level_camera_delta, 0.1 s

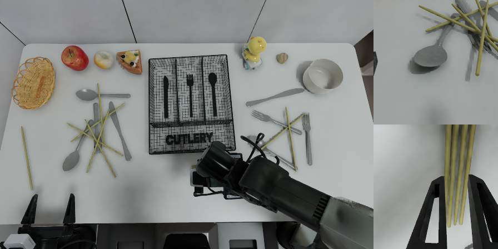R 115 631 44, -2 98 17, -5 -18 98, 14. L -335 603 -25, -1 11 99, 100 -8 2, 92. Camera 699, 1 96 27, 100 -1 0

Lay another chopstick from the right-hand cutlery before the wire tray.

R498473504495501501500
